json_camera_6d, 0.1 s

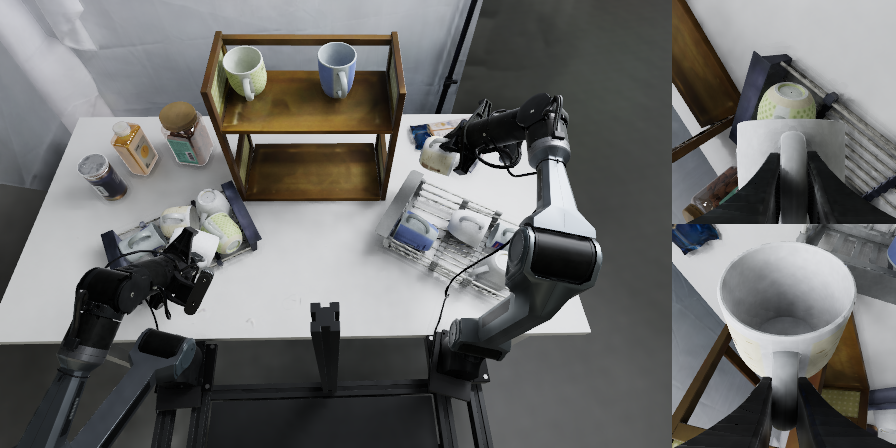R 245 -174 832, -44 0 90, -39 90 -19, 13. L -282 74 760, 16 -9 98, -48 86 16, 13. Camera 900, 0 -49 -87
{"right": {"position": [0.245, -0.174, 0.832], "rotation": [0.812, 0.428, 0.397, -0.386, 0.904, -0.185], "gripper": 0.013}, "left": {"position": [-0.282, 0.074, 0.760], "rotation": [0.863, 0.497, -0.095, -0.479, 0.863, 0.163], "gripper": 0.013}}

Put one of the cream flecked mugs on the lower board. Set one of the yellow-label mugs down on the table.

{"right": {"position": [0.245, -0.174, 0.832], "rotation": [0.813, 0.427, 0.395, -0.385, 0.904, -0.185], "gripper": 0.000}, "left": {"position": [-0.244, 0.072, 0.785], "rotation": [0.893, 0.360, -0.270, -0.352, 0.933, 0.080], "gripper": 0.000}}
